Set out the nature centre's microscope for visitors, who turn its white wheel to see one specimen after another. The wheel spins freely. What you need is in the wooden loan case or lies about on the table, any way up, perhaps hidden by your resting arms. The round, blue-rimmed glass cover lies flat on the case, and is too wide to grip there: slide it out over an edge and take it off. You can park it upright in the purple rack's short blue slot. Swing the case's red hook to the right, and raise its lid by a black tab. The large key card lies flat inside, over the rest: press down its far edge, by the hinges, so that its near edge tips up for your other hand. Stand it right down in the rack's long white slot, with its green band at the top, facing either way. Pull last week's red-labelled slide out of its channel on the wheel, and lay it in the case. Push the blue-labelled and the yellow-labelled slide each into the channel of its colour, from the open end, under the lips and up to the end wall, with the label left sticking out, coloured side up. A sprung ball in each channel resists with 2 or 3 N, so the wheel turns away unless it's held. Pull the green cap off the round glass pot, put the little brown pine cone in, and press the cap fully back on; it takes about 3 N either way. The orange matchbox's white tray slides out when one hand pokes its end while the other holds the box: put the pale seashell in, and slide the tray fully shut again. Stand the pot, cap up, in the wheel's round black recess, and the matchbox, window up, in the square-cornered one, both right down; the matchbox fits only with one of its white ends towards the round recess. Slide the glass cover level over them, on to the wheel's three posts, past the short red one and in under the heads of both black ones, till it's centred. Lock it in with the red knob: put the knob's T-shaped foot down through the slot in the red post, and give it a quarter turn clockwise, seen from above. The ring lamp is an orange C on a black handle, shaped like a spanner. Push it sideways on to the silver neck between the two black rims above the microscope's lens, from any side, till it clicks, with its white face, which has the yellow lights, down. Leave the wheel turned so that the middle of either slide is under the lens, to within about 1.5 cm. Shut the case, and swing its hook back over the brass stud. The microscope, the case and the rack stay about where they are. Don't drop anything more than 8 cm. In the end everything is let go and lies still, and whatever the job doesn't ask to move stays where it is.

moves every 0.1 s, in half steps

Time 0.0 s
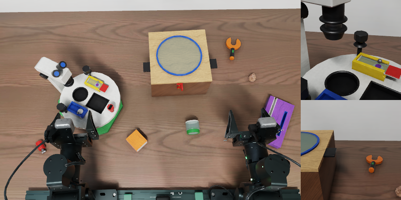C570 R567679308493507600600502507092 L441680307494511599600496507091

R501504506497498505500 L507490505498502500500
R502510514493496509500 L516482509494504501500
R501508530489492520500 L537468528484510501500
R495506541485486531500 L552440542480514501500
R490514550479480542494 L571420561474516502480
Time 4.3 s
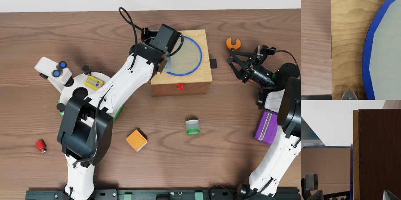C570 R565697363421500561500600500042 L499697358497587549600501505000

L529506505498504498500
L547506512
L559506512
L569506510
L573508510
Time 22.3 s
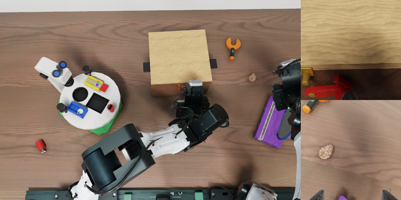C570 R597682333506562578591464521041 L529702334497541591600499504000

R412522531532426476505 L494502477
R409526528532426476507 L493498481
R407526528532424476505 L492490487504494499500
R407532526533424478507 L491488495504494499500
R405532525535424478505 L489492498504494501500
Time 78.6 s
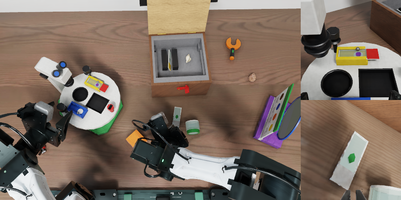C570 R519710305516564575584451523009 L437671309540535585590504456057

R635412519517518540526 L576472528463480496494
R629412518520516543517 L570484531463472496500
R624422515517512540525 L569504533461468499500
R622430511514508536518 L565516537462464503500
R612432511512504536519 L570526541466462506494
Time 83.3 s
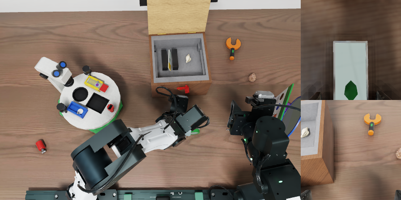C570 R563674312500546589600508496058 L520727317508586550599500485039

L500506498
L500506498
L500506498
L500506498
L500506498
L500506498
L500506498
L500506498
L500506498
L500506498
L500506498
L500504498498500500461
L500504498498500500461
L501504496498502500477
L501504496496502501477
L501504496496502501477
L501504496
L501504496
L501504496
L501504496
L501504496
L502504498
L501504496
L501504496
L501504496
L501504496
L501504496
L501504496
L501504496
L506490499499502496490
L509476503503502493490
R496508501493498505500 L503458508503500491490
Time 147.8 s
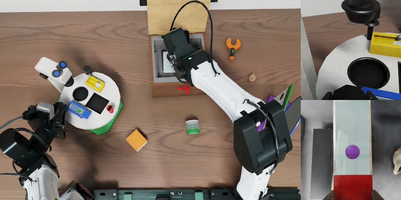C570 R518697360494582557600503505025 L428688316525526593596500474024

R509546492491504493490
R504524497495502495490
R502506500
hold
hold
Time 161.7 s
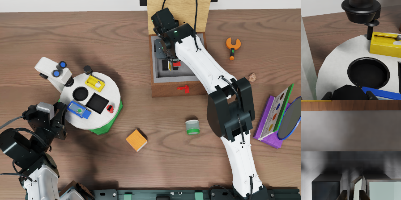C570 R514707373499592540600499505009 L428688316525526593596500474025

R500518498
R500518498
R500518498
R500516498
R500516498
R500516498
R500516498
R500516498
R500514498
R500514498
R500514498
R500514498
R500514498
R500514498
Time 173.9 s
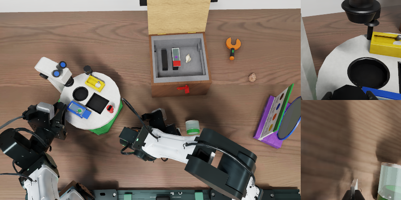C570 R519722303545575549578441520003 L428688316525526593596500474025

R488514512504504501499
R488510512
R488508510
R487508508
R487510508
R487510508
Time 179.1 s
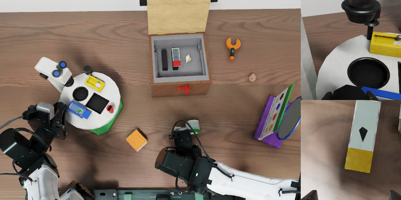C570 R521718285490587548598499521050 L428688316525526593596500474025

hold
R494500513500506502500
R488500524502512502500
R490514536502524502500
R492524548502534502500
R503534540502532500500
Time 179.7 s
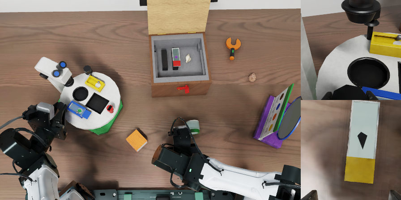C570 R520722288495588548599500511050 L428688316525526593596500474025

R517542528501526496500
R517536517503516493500
R518534511503510493500
R514522508503506495500
R505510505502502498500
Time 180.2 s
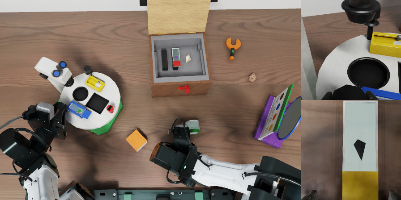C570 R520727290497587549600501505050 L428688316525526593596500474025

R509508503
R509508503
R509508503
R509508503
R508508501
R509508503
R508508501
R508508501
R508508501
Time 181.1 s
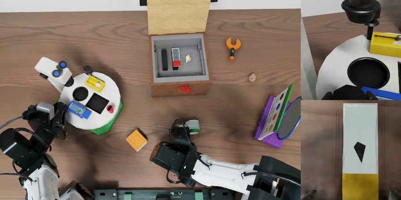C570 R520727290497587550600501504050 L428688316525526593596500474025

R508508499
R506508497
R506508497
R506508497
R505508495
R505508495
R505508495
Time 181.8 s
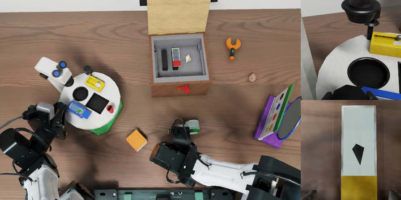C570 R520727291498586551600501504050 L428688316525526593596500474025

R505508495498500498460
R505508495498500498460
R505504493496500499472
R505504493496500499477
R503504493496500499477
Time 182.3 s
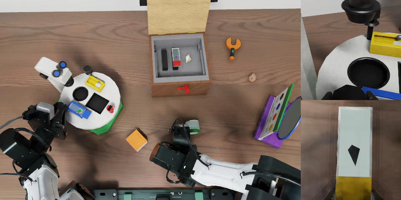C570 R520727291498586551600500504025 L428688316525526593596500474025

R503504493496500499477
R503504493
R503504493
R503504493
R501504494
R501504494
R501504494
R501504494
R501504494
R501504494
R501504494
R501504494
R501504494
R501504494
R497494496499500504490
R492486499499500508490
R477466506504500513490
R462446515508500521490
R466430514507500517490
R470416515508500513490
R472412515508500511490
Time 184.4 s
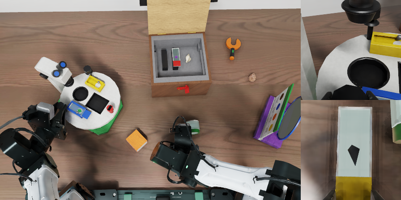C570 R521723290498587550600500504025 L428688316525526593596500474025

R472416515508500513490
R486444511505500507490
R497470505502500502490
R495478507
R488476510505500507490
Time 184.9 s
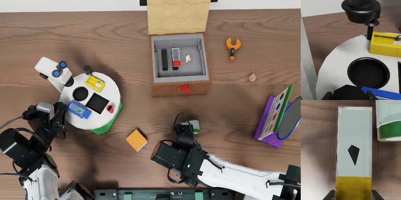C570 R523718289501588548600496504025 L428688316525526593596500474025

R484474513507500507490
R484474513507500507490
R484474513507500507490
R484474513508500509490
R484474513508500509490
R486478511507500507490
R492486510
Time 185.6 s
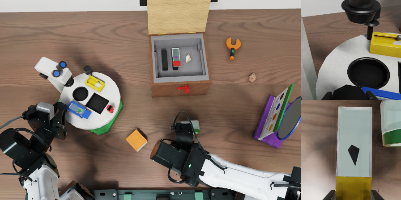C570 R521715290499587550600499504025 L428688316525526593596500474025

R497494505
R498496502
hold
hold
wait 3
R487490508498494500490
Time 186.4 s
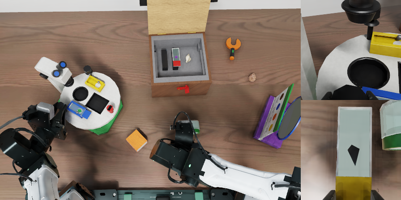C570 R521714291499586551600499504025 L428688316525526593596500474025

R476480516498486502490
R450464537498464500490
R431460548495446497490
R411452560495428497490
R406458557495418493490
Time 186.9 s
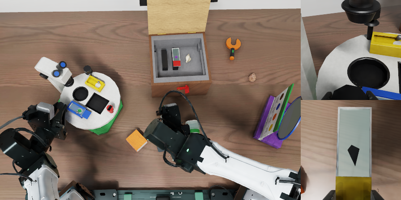C570 R510704300486584552598503521025 L428688316525526593596500474025

R405466551492410491490
R401468548493406493490
R400470546493406493490
R402472541493404493490
R408480532493412497490
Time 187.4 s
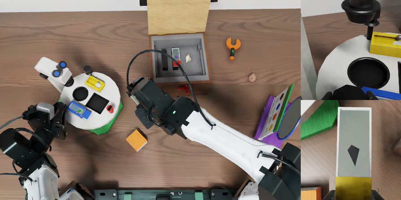C570 R491691317464585538572499569025 L428688316525526593596500474025

R417486526494420499490
R446514503494442499490
R470538489492460499490
R476544488492476501490
R469540497494484503490
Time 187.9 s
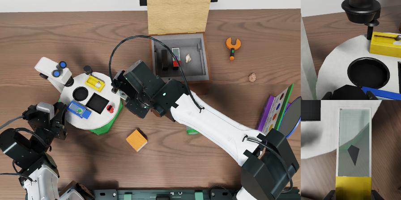C570 R482689321455584529551497586025 L428688316525526593596500474025

R470538501492490501490
R470534501492492499490
R472524501492494501490
R475520498492494501490
R481522493492494501490
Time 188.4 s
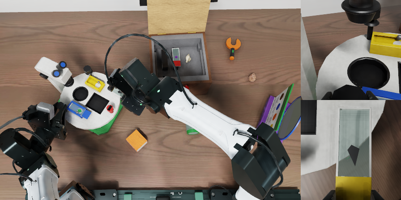C570 R479691323455584529550497586025 L428688316525526593596500474025

R484524491492494501490
R488526488490494500490
R488526488490494500490
R488526488490494500490
R488524488490494500490
R492520487492496501490
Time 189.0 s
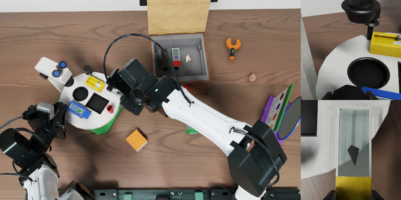C570 R478693323455585528550498587025 L428688316525526593596500474025

R494510491496496501490
R497504492
R497504494
R499504496
R500504498
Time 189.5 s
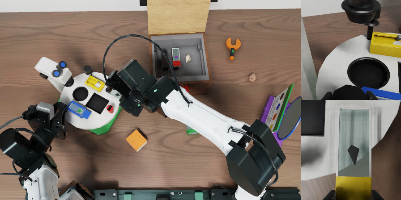C570 R477693322454585525548500588025 L428688316525526593596500474025

R502504500
R502504500
R502504500
R502504500
R502504500
R502504500
R502504500
R500504500
R496504503
R491504506
R484502511
R480494514
R476484516
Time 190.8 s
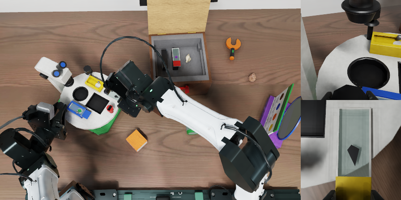C570 R475697322455586523547501588025 L428688316525526593596500474025

R482478515
R486480513
R492482512
R493484509
R495484507
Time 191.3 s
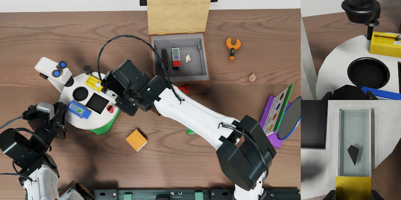C570 R474696323454586524547501588025 L428688316525526593596500474025

R495482509
R495482507
R497486507
R499492504
R500496502
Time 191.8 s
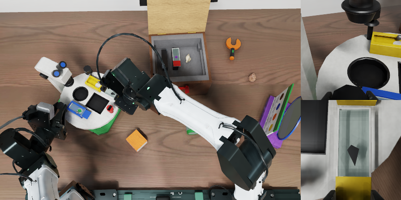C570 R473694324454585524547500588025 L428688316525526593596500474025

R500496502
hold
hold
R498498502
R496498503
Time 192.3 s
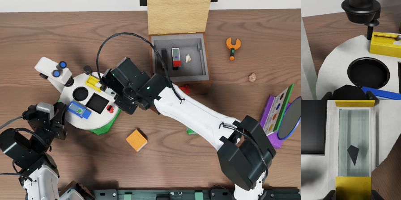C570 R473694324454585525548500588025 L428688316525526593596500474025

R493500505
R489504506
R487506508
R487506506
R487504506
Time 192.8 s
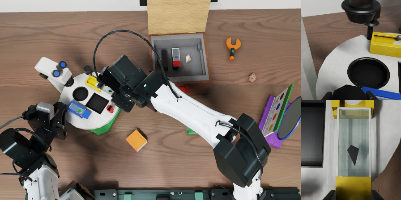C570 R471694326454585525548500588025 L428688316525526593596500474025

R489502506
R490502504
R492500503
R496500503
hold
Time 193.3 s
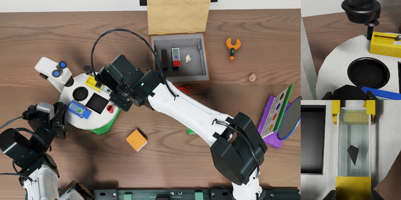C570 R469694326454585525548500588025 L428688316525526593596500474025

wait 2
R494500503
R491498506
R483496509501500504490
R478492514503500506490
R472492517
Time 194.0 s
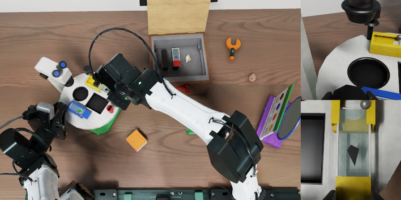C570 R467694328454585525548501588025 L428688316525526593596500474025

R467490520503500506490
R465488520503500506490
R467488520
R467488520
R467486520505500505490
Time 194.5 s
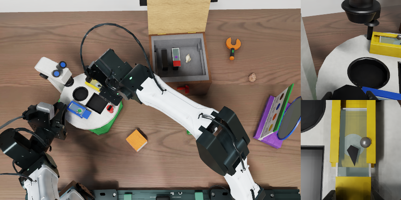C570 R462694331453585525548501588025 L428688316525526593596500474025

R471486517505500505490
R474486517
R478486514503500506490
R476488514505500507490
R478488514505500507490
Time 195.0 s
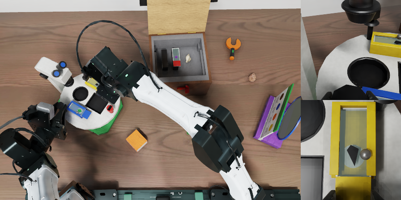C570 R460694332454585524548501588025 L428688316525526593596500474025

R478488514505500507490
R478488514508500509490
R478490514508500509490
R478490514508498509490
R478490514508498509490
R478490514508498509490
R478490514508498509490
R478490514508498509490
R478488514508498509490
R478490514508498509490
R478488514508498509490
R478488514508498509490
R480490514508498509490
R482490513505498507490
R494494511505500505514 L500494500502500502514
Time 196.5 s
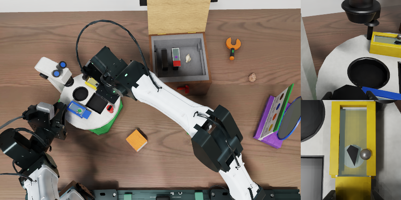C570 R459694332454586524548501588025 L428688316525526593596500474027

R508496509502502502507 L500490500
R511496506500502502517 L495478505505500505521
R518502501498502498509 L492462510510502508513
R527486493497502496505 L494460511512502510512
R538470487497504494500 L494458511512502510507
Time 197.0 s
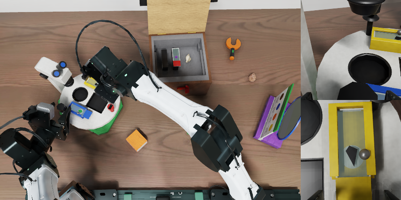C570 R460695332455586523548502588042 L428689316524528593597498475054

R547458476497506494483 L486454490512502510500
R549442469499508496483 L478448469512502510500
R548448459499510494474 L476440453515504514500
R545470454496510490482 L481430448520510519500
R530492460496508489486 L486432454521514519500
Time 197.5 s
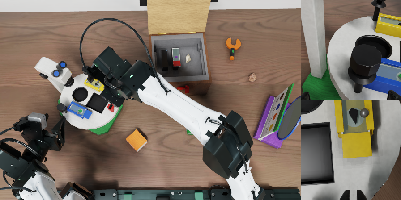C570 R467689326461589523552501585003 L423689306520533592598491482056

R517502469496504489495 L487434462522516523500
R519530479496504490500 L474430488524516530500
R522558484496502490500 L459424509525516540500
R524554486497502492500 L448414539525510536500
R522532486497502492500 L445408556521506529500
